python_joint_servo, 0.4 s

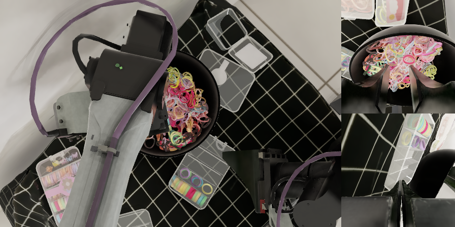R joints 93 108 37 25 36 -61, 109 -37 16, 57 58 -58, 38 45 81, 0. L joints -56 135 120 -78 -8 -115, 254 13 67, 10 11 -99, 86 -51 3, 31. Camera 138 68 792, 13 -11 -99, -68 -73 -1
right.servo_j([1.617, 1.890, 0.642, 0.435, 0.634, -1.056])
right.gripper.move(0.000)
left.servo_j([-0.973, 2.351, 2.097, -1.357, -0.148, -2.013])
left.gripper.move(0.031)

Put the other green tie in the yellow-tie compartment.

right.servo_j([1.618, 1.897, 0.643, 0.430, 0.613, -1.055])
left.servo_j([-0.963, 2.353, 2.141, -1.417, -0.196, -2.051])
